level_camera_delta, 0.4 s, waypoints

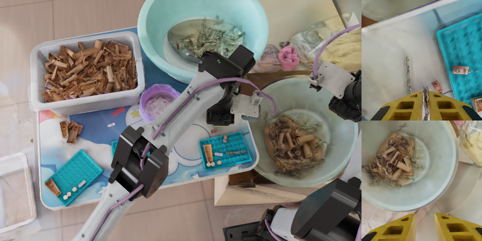R 365 656 319, 12 94 31, 57 -32 76, 17. L 111 800 339, 15 99 -3, -8 -2 -100, 5. Camera 857, 0 92 38, 100 0 0

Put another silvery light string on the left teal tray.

R500500500500500500501 L501490502502500499495
